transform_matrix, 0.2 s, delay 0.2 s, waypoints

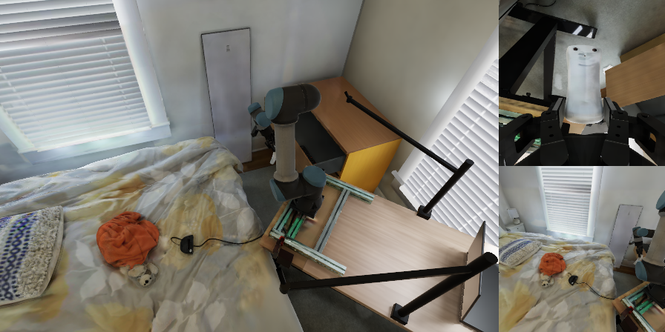R 328 -241 170, -52 -4 -85, 25 -96 -11, 45. Camera -177 872 1393, 34 -56 -76, -85 -53 0
matrix: 0.815 0.253 -0.522 0.328 0.275 -0.961 -0.036 -0.241 -0.510 -0.115 -0.852 0.170; gripper: 0.045

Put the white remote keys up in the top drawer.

matrix: 0.748 -0.001 -0.664 0.259 0.065 -0.995 0.075 -0.365 -0.661 -0.099 -0.744 0.170; gripper: 0.004
